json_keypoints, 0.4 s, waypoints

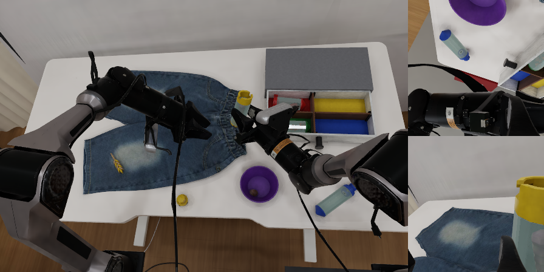R 374 20 187, 77 63 -12, 54 -73 -41, 35. L 311 108 217, -11 -72 -69, 94 16 -31, 31. Camera 1 1 856, 41 15 -90, 5 -99 -14
{"right": {"points": [281.5, -56.0, 201.5, 358.9, 39.7, 198.7, 388.5, -0.6, 176.1]}, "left": {"points": [323.5, 193.4, 300.0, 334.5, 111.6, 209.2, 286.9, 103.6, 224.9]}}

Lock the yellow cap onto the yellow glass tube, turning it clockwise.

{"right": {"points": [281.5, -56.0, 201.9, 368.2, 26.9, 191.6, 379.0, 12.2, 183.3]}, "left": {"points": [275.5, 200.1, 278.2, 281.3, 144.8, 168.8, 230.9, 142.4, 179.5]}}
